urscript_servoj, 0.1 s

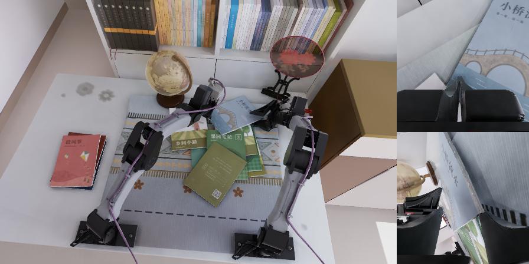R joints -15 141 100 -14 -52 42, 538 -268 34, 54 68 -50, -33 -38 -86, 59. L joints -31 148 120 -8 -1 0, 568 -65 32, 70 -41 -59, -51 -86 0, 0. Camera -100 -35 966, 50 2 -87, 7 -100 2
servoj([-0.2616, 2.4640, 1.7443, -0.2514, -0.9116, 0.7304]) # right
rq_move(81) # right
servoj([-0.5493, 2.5870, 2.0963, -0.1400, -0.0186, -0.0051]) # left
rq_move(255) # left

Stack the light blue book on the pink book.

servoj([-0.2711, 2.4556, 1.7114, -0.1266, -0.9669, 0.8526]) # right
rq_move(115) # right
servoj([-0.5572, 2.6034, 2.0595, -0.1466, -0.0150, -0.0099]) # left
